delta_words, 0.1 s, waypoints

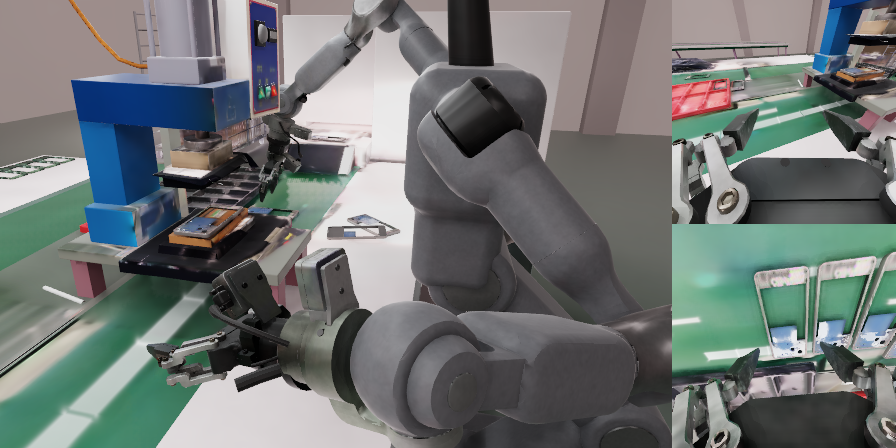R -208 452 1367, -24 97 5, -22 0 -98, 87. L -169 308 448, -79 27 55, 57 2 82, 88. Camera 511, 0 37 93, 100 -1 0

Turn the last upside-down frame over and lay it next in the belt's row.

R right 28 up 21 near 7 tipaway 0 open 1
